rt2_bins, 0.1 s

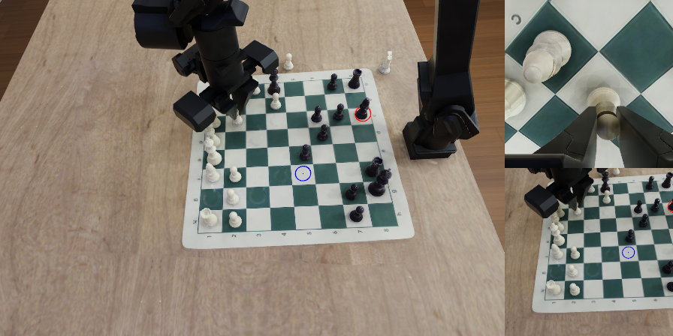R 327 -69 34, -4 1 -100, -71 -71 2, 8. Camera 271 289 475, 6 -48 -88, -100 2 -7

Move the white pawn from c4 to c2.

0 128 128 127 128 128 128 246
